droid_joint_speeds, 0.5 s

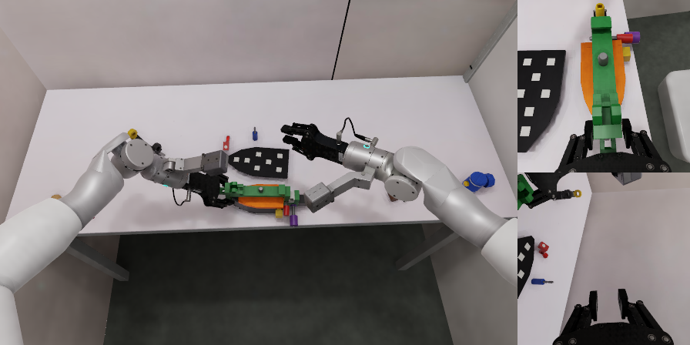R joints 76 49 -94 -82 -11 -23 -6, 579 -63 229, 51 83 -22, 15 17 97, 25. L joints -77 35 99 -59 -47 0 -55, 511 74 67, 2 -71 -71, -100 2 -4, 36. Camera 147 -7 867, 47 1 -88, 0 -100 -1

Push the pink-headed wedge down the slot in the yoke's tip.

[0.00, 0.00, 0.00, 0.00, 0.00, 0.00, 0.00, 0.64, -0.19, 0.35, 0.08, -0.28, 0.30, -0.09, -0.03, 0.59]
